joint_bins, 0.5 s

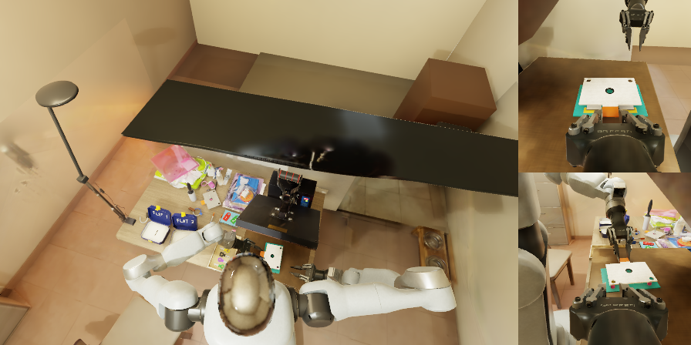R joints -80 -19 -26 125 38 37 -9, 191 -199 174, 30 82 -49, 94 -34 0, 23. L joints 33 -41 36 -104 -27 12 49, 291 -56 116, -19 -82 -54, -98 22 0, 29. Camera -101 -20 1455, 56 -2 -83, -2 -100 1

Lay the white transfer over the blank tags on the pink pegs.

128 128 128 128 128 128 128 60 130 127 129 131 130 125 127 44
